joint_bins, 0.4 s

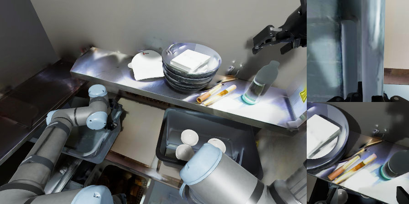R joints 45 -101 42 -52 -69 -43, 374 -356 733, 50 0 -87, 2 -100 1, 87. L joints -79 -79 -119 -72 92 28, 410 259 204, 0 4 -100, -30 -95 -3, 10. Camera -91 1 974, 69 0 -72, 2 -100 2

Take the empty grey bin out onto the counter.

128 128 128 128 128 128 253 114 129 125 132 131 116 0
